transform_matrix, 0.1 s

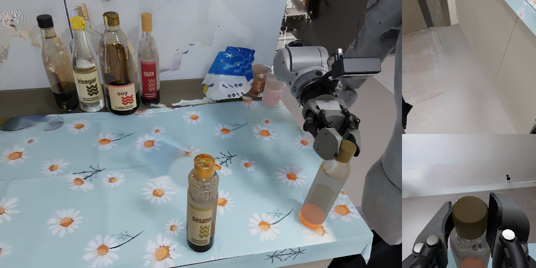R 300 85 202, 9 99 -11, 100 -9 0, 32. L 356 451 180, 90 -36 -25, -37 -93 2, 121. Camera 633 402 546, -19 -74 -65, -98 20 6
right matrix: 0.013 0.996 0.086 0.300 0.114 -0.087 0.990 0.085 0.993 -0.003 -0.114 0.202; gripper: 0.032
left matrix: 0.244 -0.366 0.898 0.356 -0.076 -0.930 -0.359 0.451 0.967 0.020 -0.254 0.180; gripper: 0.121

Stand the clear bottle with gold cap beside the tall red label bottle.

right matrix: 0.012 0.996 0.085 0.300 0.114 -0.086 0.990 0.085 0.993 -0.002 -0.114 0.205; gripper: 0.000
